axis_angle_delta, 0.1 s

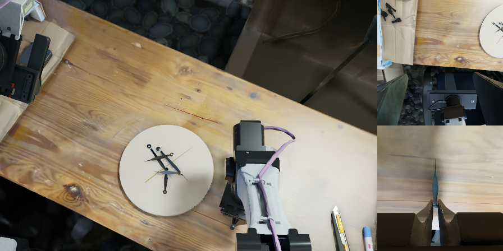R 245 -132 17, -1 0 -100, 0 -100 0, 6. L 271 279 327, 48 2 -87, 2 -100 -1, 87. Camera 20 -113 1111, 33 12 -94, 35 -94 0

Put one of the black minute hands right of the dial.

right position: 0.0 0.0 0.0; gripper: 0.2
left position: 0.0 0.0 0.0; rotation: 0.02 -1.00 0.08 0.1
